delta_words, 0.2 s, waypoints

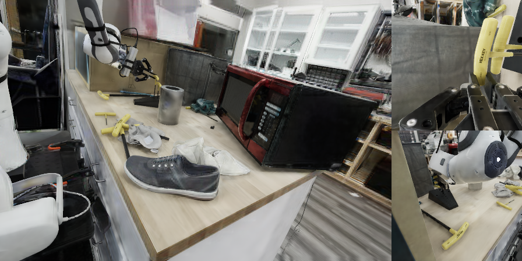R -205 162 1076, 83 31 46, -23 95 -22, 14. Camera 313, 7 38 92, 98 -19 0

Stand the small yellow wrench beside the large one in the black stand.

R right 1 down 5 near 4 tipaway 0 close 14
